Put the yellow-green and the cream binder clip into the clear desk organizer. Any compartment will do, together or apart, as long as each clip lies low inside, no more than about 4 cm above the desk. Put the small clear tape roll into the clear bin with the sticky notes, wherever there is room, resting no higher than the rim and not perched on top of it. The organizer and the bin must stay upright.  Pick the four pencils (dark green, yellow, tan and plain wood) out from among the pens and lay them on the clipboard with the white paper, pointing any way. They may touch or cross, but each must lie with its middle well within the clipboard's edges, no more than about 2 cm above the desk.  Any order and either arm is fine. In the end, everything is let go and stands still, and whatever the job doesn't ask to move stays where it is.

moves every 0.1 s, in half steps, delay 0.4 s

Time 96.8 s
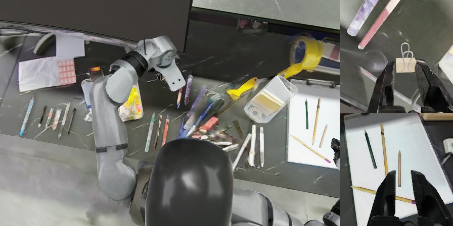C577 R630671265530571564591499458019e584631207 L494672319499600501413500451025e468611285

L428474487505522494490
L441488494505518494490
L467504500503512495490
L485514499502508496490
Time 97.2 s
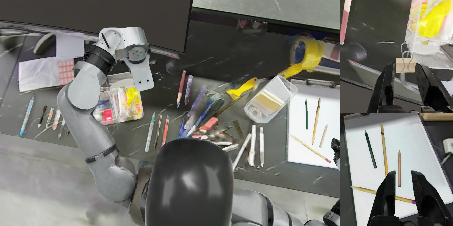C577 R630671265530571564591499458019e584631207 L475659315495600502404496473025e456604280

L499510502
L505502503
L506498501
L506496501
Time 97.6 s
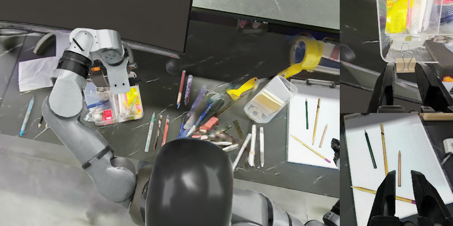C577 R630671265530571564591499458019e584631207 L464658314497600504402498481025e449605277

L506496501
L506496501
L505496503
L504498500
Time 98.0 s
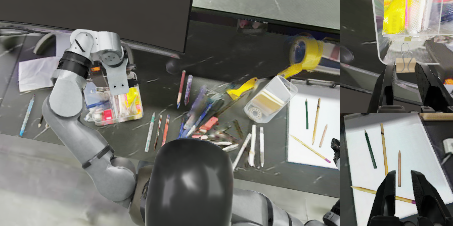C577 R630671265530571564591499458019e584631207 L464659314497600504401498483025e449605277

hold
hold
hold
hold
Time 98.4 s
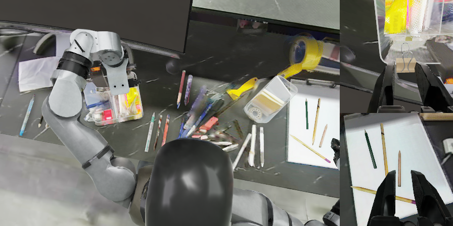C577 R630671265530571564591499458019e584631207 L465659314498600505401499483025e449605277

hold
L499504497500498500490
L499508493500496500490
L496524494
L497540496
L496556500
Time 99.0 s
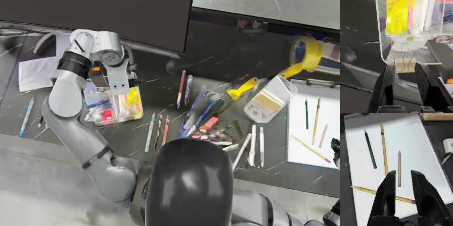C577 R630671265530571564591499458019e584631207 L465659314499600505401499483025e449606277

L496562503
L496562503
L498558504
L500550504
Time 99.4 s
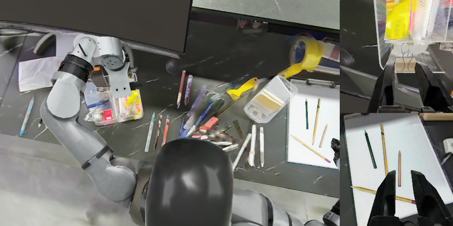C577 R630671265530571564591499458019e584631207 L465664312499600504402500482025e448607276

L498544504
L498532504
L499524502
L499514502e496514500
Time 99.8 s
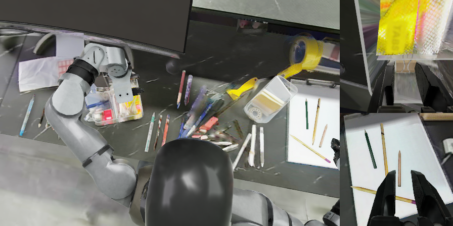C577 R630671265530571564591499458019e584631207 L465675312499600504402500481025e448611277

L497508501e496512500
hold
L496496503
L495498502
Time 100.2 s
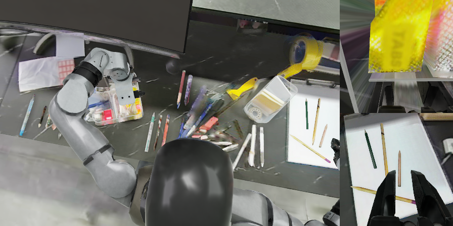C577 R630671265530571564591499458019e584631207 L465680312499600504402500481025e448613278

L493500501
L496500500
hold
hold
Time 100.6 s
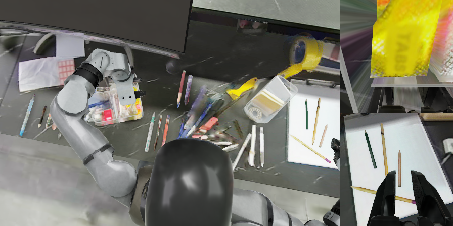C577 R630671265530571564591499458019e584631207 L466681313499600504402500482025e448615279

hold
hold
L500500500500500500514
L500500500500500500509
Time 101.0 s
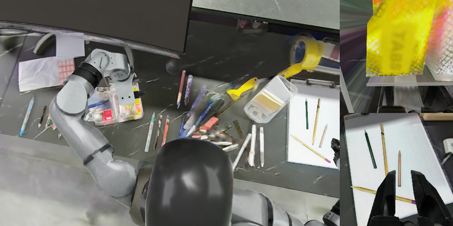C577 R630671265530571564591499458019e584631207 L465681313499600505402499482025e448615278

L500498500500500500506
hold
L500488500
L502476501
L504452500
L503438499
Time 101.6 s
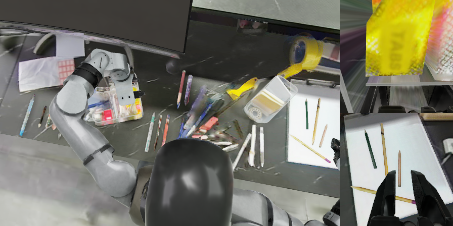C577 R630671265530571564591499458019e584631207 L465681313499600505402499482033e447614278

L495430493497502501500
L486432487
L495440491
L511448501497498496500
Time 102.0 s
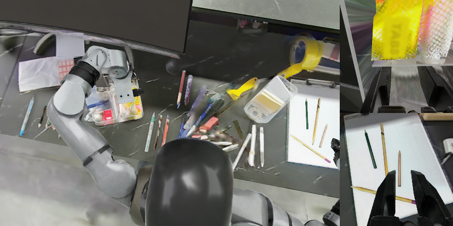C577 R630671265530571564591499458019e584631207 L465677313498600505402499482033e447613278

L513458504
L508464502
L504478497
L503492499
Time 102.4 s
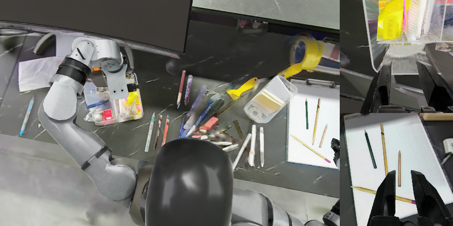C577 R630671265530571564591499458019e584631207 L463663313497600505402498482033e446608275

hold
hold
hold
hold
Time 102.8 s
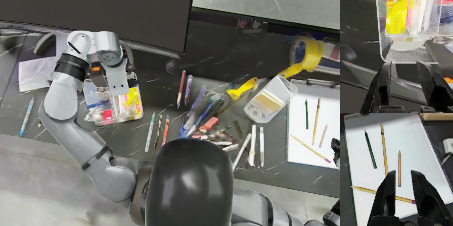C577 R630671265530571564591499458019e584631207 L465657313499600505402500482033e447606276

hold
hold
hold
hold
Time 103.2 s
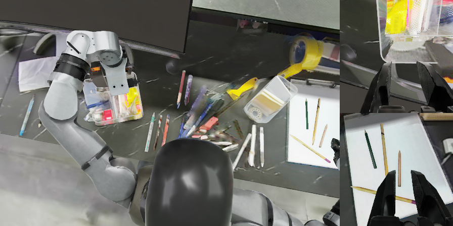C577 R630671265530571564591499458019e584631207 L465657313499600505402500481033e447606276

hold
hold
hold
hold
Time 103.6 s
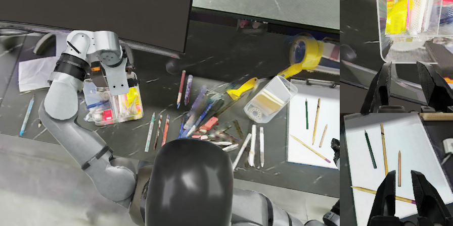C577 R630671265530571564591499458019e584631207 L465657313499600505402500481033e447606276

hold
hold
